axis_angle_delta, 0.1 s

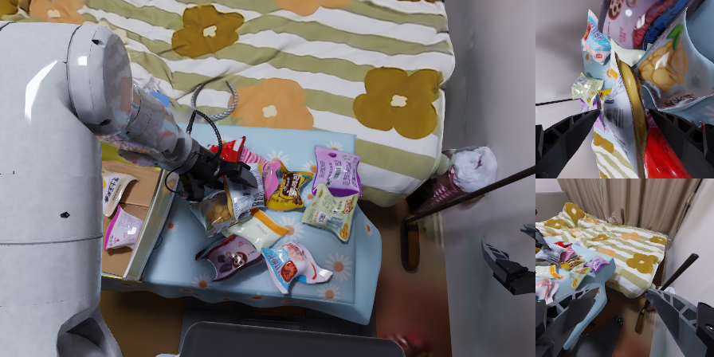R 259 -399 226, 75 34 -57, 42 -91 0, 79. L 363 102 90, -5 -60 -80, 7 80 -60, 78. Camera 91 15 881, 35 3 -94, 9 -100 0

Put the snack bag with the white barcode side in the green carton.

left position: -0.1 -0.2 -0.3; rotation: -0.52 0.76 0.39 0.1; gripper: 7.9
